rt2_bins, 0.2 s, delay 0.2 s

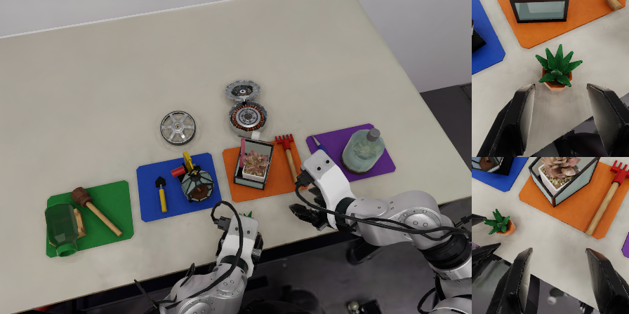R 279 -117 104, 58 36 -73, 47 -88 -7, 52. L 256 1 40, 68 -36 -64, -47 -88 0, 47. Camera 68 60 712, 47 -10 -88, -20 -98 0

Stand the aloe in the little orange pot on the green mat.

0 128 128 128 128 128 128 94 133 126 123 128 128 128 115
